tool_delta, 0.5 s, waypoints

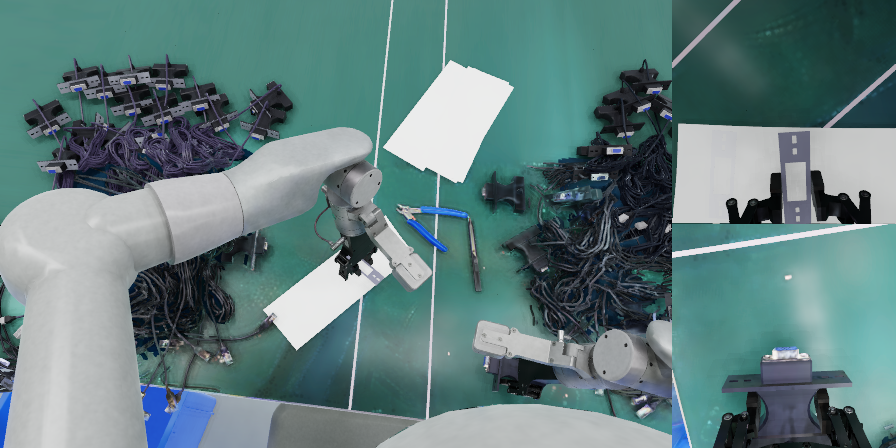R 282 829 105, -27 96 11, 23 -4 97, 40. L 45 831 282, 14 98 -17, -72 -2 -69, 22. Camera 879, 0 92 40, 100 0 0

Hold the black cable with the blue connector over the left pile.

R541529489463526507460 L551489458502534444489
